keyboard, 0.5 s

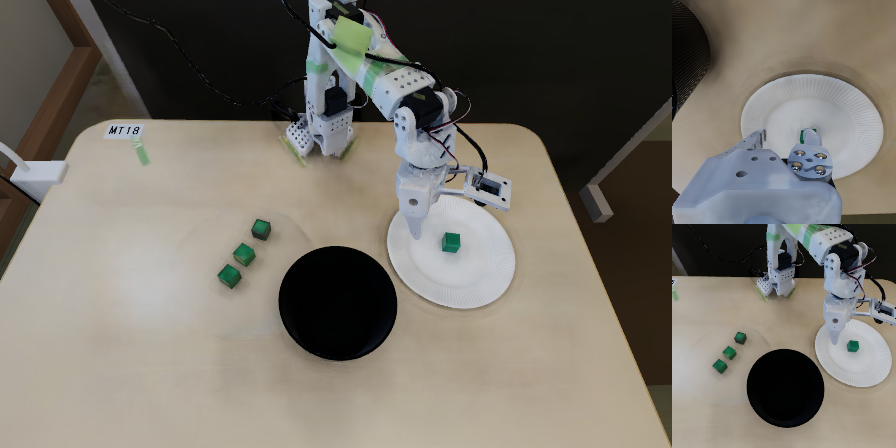R 122 387 254, 17 96 -24, 37 16 92, 32. Camera 456, 3 84 54, 100 -4 0

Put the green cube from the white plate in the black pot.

> d21 f10 w11 k2 q9 z2
